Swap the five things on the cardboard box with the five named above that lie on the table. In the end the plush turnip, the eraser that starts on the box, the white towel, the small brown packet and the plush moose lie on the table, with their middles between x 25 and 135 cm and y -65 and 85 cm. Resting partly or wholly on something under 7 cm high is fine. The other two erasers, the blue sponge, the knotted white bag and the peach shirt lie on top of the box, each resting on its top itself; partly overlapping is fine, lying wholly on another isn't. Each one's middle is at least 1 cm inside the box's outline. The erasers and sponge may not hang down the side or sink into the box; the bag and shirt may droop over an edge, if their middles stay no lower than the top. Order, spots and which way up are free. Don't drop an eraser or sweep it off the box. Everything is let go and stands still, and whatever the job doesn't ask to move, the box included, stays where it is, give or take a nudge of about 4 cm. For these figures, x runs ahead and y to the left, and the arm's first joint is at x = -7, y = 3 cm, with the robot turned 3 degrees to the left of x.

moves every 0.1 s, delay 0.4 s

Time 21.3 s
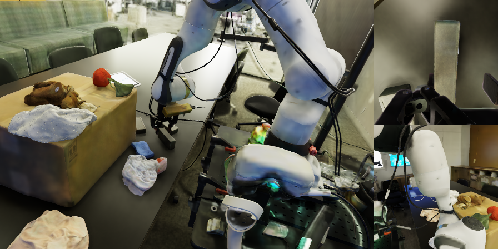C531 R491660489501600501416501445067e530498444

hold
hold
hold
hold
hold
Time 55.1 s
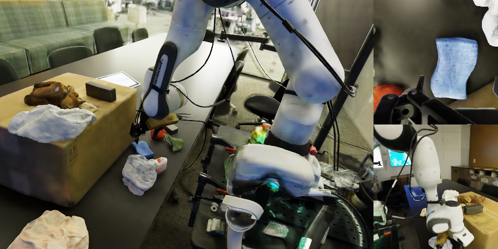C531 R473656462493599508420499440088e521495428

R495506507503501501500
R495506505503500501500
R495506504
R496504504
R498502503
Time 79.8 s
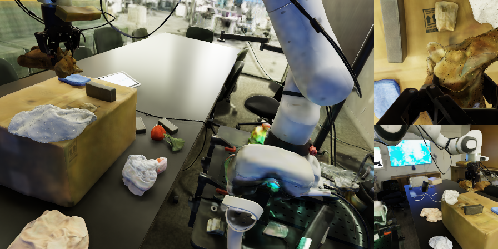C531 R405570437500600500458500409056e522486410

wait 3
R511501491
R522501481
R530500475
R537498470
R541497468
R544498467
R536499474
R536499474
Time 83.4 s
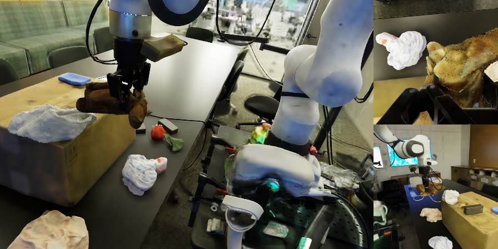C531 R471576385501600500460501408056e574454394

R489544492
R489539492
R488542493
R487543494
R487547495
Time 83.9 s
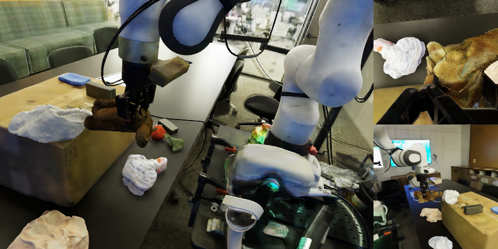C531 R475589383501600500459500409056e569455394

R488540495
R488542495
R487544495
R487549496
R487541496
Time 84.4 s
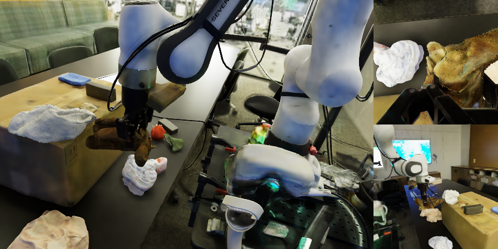C531 R475604383501600500459500409056e557458394

R487544497
R485545496
R484550495
R483543494
R483546494
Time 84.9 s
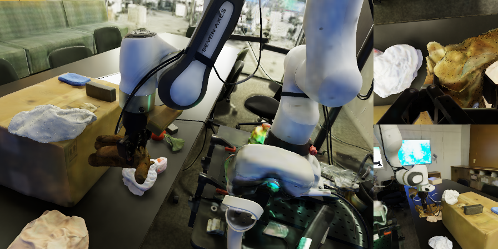C531 R476617383501600500460501409055e547463394

R483548494
R483552494
R484545494
R484548494
R484550494
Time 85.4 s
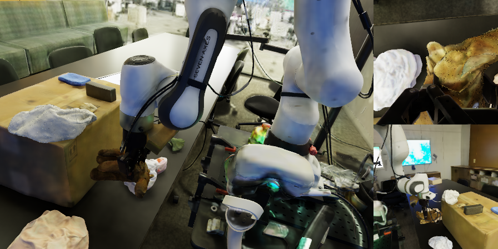C531 R476632383501600500459501409055e534472393

R484553494500499502490
R485547493
R486545493
R486541493
R485536493
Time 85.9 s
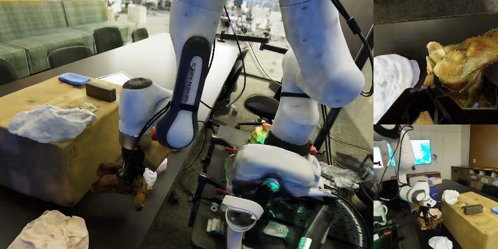C531 R475647384501600500460501408055e524482392

R486533494
R486529494
R487525493
R488520493
R488518493
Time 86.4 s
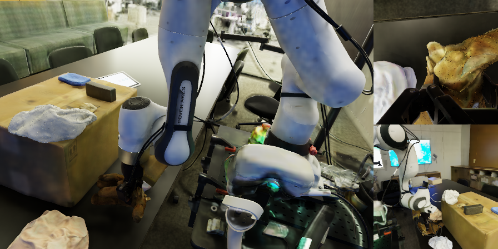C531 R475657384501600501460501408055e517491390

R489517493
R489518493
R490519493
R490517493
R490515493
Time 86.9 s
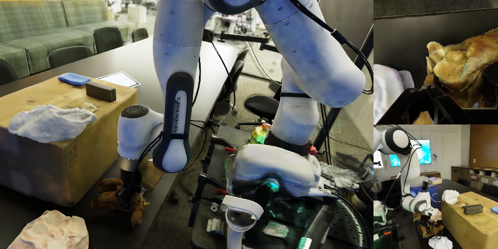C531 R474662384501600501460501408055e514496389

R490512493
R490510493499500501525
R490509493499500501525
R490509493499500501525
R492508494499500501518
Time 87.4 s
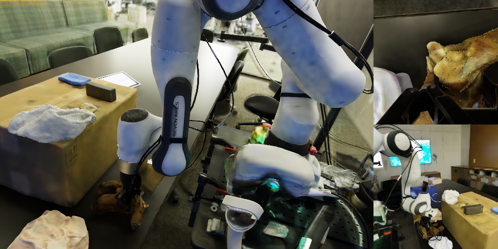C531 R474665384501600501460501408055e513498389

R495507495499500501510
R498504496
R500502497
R500500497
R500498498
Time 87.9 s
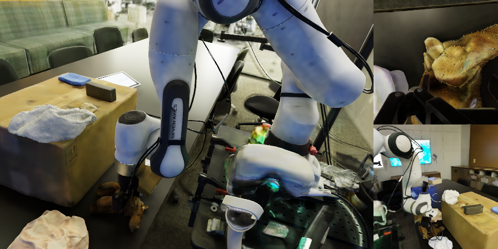C531 R472666383500600501460501408080e512500389

R500498499
R501498500
R501498501
R501498501
R501498501
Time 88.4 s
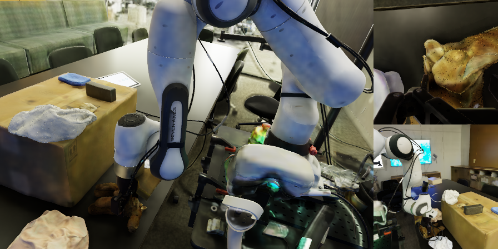C531 R471667382500600500460500408080e512501389

R501498501
R501498501
R501498501
R501498501
R501498501
R501498500
R501498500
R501498500
R502498500
R502499500
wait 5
R500483500
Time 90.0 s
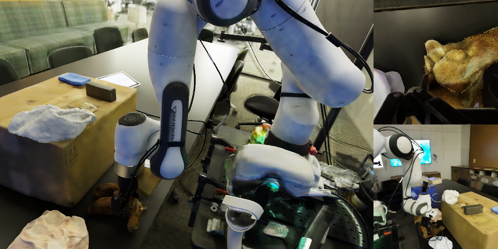C531 R472667382500600500460500408080e513500390

R500465500
R501450510501499499508
R504441520501499499508
R508452535501498498506
R512467545501498497500
R513482546501498497500
R513493547500498497500
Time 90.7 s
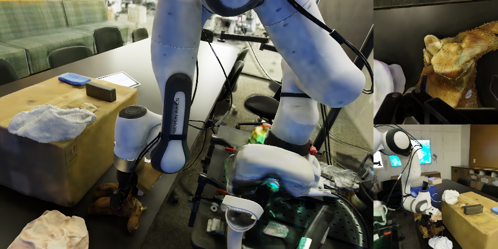C531 R470655384498600500460499408088e516493393

R511497545500497497500
R509499542500497498500
R507498543500497498500
R506497540500497499500
R505497536500497499500
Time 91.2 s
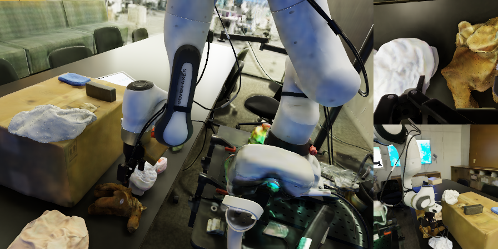C531 R473649400499600500461500408088e522485402

R504497528
R503498523
R502498518
R502498515
R502499513
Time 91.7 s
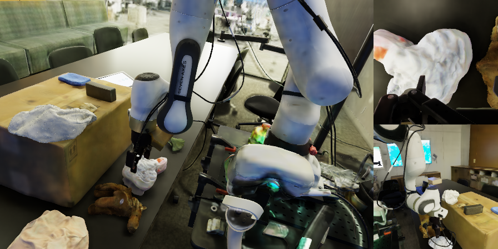C531 R476648416499600500463500407088e523484411

R501499512
R501499511
R501499510500498498500
R501499511500498498500
R500499509500498498500
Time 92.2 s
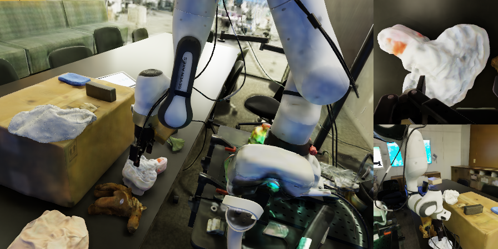C531 R477648422499600500463500407088e525484416

R500499507
R499499504
R499500503
R499500502
R499500502
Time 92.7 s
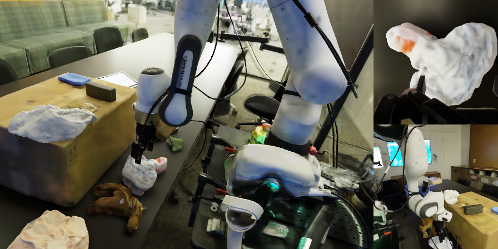C531 R477648425498600500464499407088e525484418

R498500502
R497500502
R498500502
hold
hold
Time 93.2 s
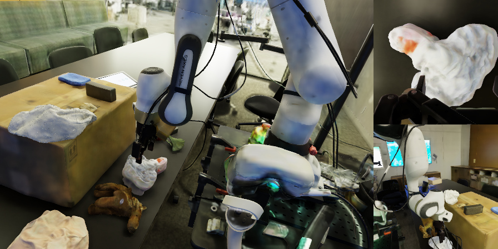C531 R477647425500600500465500406088e526484418

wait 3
R498516501
R497531503
R495540505
R495550505
R494556505
R494547504
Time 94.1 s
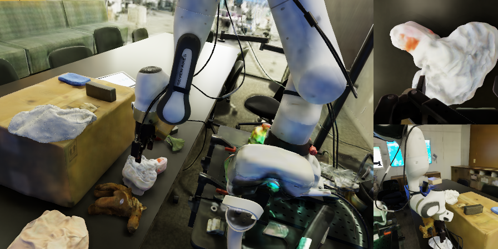C531 R477650425501600500465500406088e524487419

R495539503502499502500
R496531502502499503500
R496520503502499503460
R496513503502499503460
R496508504502500502460
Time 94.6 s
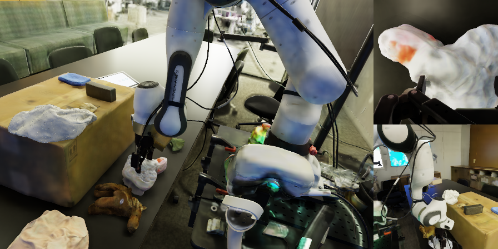C531 R478663426503600498464499407088e518496421

R496506504503500502460
R496505504503500502460
R497505503502500502460
R497505501502500502460
R498504500501501502460
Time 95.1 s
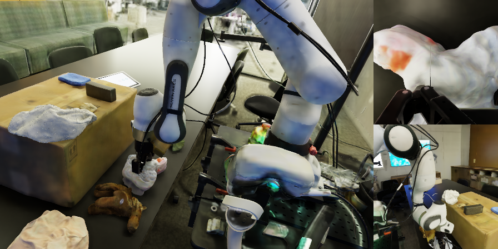C531 R477667426502600498465499406054e516501421

R499503500501501501460
R500502500500501500460
R501501501500501500463
R502502501500501500468
R502502500500501499470
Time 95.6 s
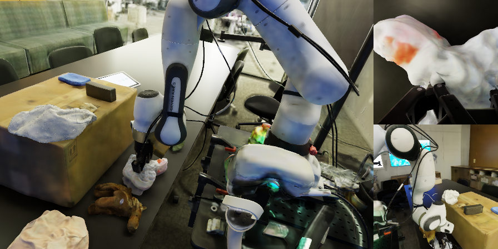C531 R476668426500600500466500406035e515502420

R502502499499500499475
R502502499499500499476
R502502499499500499476
R502502499499500499476
R502502499
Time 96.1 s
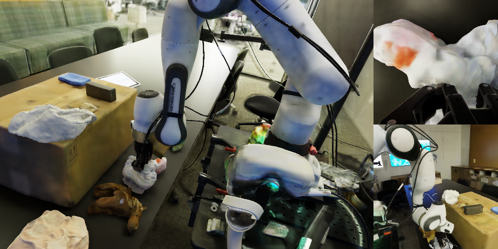C531 R476668427500600501465501406024e515502419

R502501499
R502501499
R502501499
R502494499
R502486499
R502471499
R502457499
R502445499
R503438499
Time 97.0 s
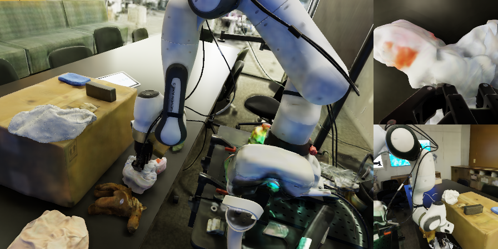C531 R476668427500600500465500406024e515501420

R505447499500498500478
R507460499501498500481
R508473498501498500481
R508481498500498500481
R507485498
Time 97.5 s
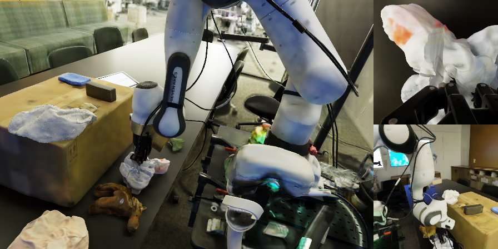C531 R475656427500600500464500407019e519494420

R504485499
R503485500
R501487500
R501492500
R501497500
